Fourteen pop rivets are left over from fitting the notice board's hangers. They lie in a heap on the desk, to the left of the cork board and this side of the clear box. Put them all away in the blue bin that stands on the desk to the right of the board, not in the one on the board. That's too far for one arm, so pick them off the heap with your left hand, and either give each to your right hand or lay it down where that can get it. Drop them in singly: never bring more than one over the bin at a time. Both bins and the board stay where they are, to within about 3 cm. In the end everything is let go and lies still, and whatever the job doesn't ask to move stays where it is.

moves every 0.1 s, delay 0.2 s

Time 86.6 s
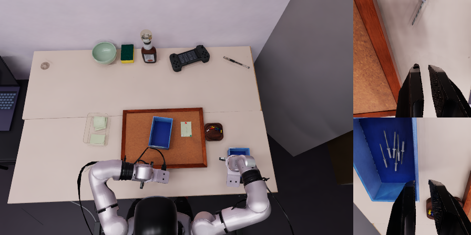C569 R557760294510599513401509505015e563693253 L468770281499600500492500400009e437703278

R460504491496486500500 L467499502499488500500
R460505491497486500500 L465500502499488500500
R461506491497487500500 L465501502499488499500
R461506491497487500500 L466501502499488500500
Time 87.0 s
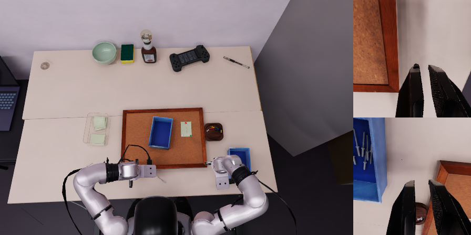C569 R543760291508599511401509486015e560691257 L455769283499600499511499401009e426699272

R460507490496487500500 L466502502499488500500
R461507490497487500500 L465502503499488500500
R462507490497488501500 L464502504499487500500
R461507491497488501500 L464502505499487500500
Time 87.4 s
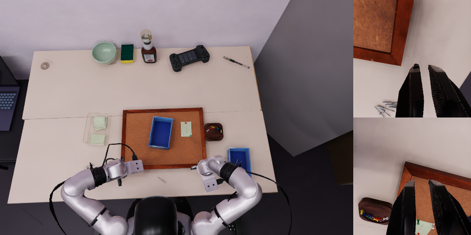C569 R529762289507599509406509469015e555690264 L442768285500600499528499404009e418697264

R462507492497488501500 L464502505499487500500
R463507492497485501500 L464502504499485500500
R463506492496483501500 L464502504500482500500
R462506492496482501500 L463501504500480500500
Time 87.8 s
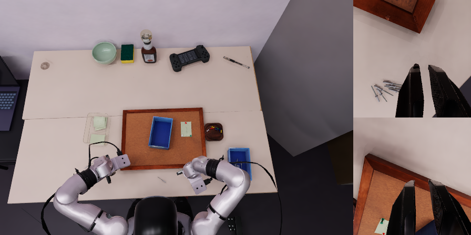C569 R514764285505600507412507452015e546691273 L430768287500600499545499411009e414697258

R463506492497482501500 L463501505499479500500
R477504495498488501500 L476501503499486500500
R479504497498489501500 L478502502499488500500
R480504497498489501500 L480502501499488499500
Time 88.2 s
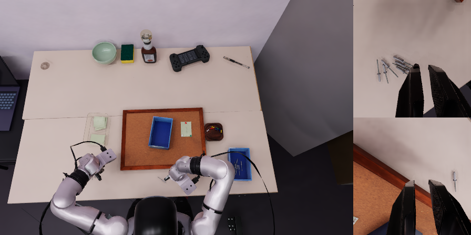C569 R501766282503600504425504434015e535692279 L417768289500600499565499424009e412697255

R477504496498488501500 L478502502500487500500
R486503499499493501500 L486502501500491500500
R489503499500494500500 L489502500499494500500
R490503499500495500500 L490502500499495499500
